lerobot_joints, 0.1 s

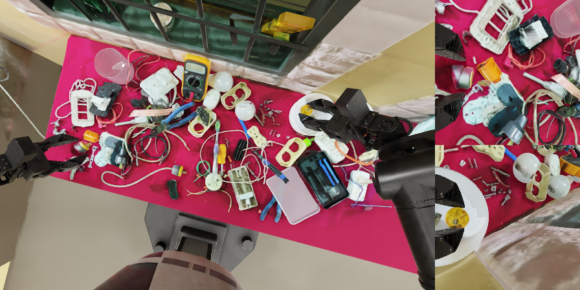R joints -28 -51 44 -93 -17 32 45, 466 -215 38, 23 51 -83, 91 -41 0, 30. L joints 66 46 31 -115 16 16 -38, 184 424 18, 36 -35 -86, -69 -73 1, 50. Camera 307 1 760, -1 2 -100, 25 -97 -2
{"right_j1.pos": -27.7, "right_j2.pos": -50.9, "right_j3.pos": 43.7, "right_j4.pos": -93.0, "right_j5.pos": -17.5, "right_j6.pos": 32.5, "right_j7.pos": 45.2, "right_grip.pos": 32, "left_j1.pos": 66.2, "left_j2.pos": 45.6, "left_j3.pos": 31.3, "left_j4.pos": -114.7, "left_j5.pos": 15.5, "left_j6.pos": 16.0, "left_j7.pos": -38.1, "left_grip.pos": 54}

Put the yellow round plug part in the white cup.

{"right_j1.pos": -27.6, "right_j2.pos": -50.4, "right_j3.pos": 43.8, "right_j4.pos": -92.8, "right_j5.pos": -17.5, "right_j6.pos": 32.8, "right_j7.pos": 44.5, "right_grip.pos": 49, "left_j1.pos": 65.5, "left_j2.pos": 45.9, "left_j3.pos": 30.4, "left_j4.pos": -114.5, "left_j5.pos": 15.5, "left_j6.pos": 16.2, "left_j7.pos": -37.7, "left_grip.pos": 9}
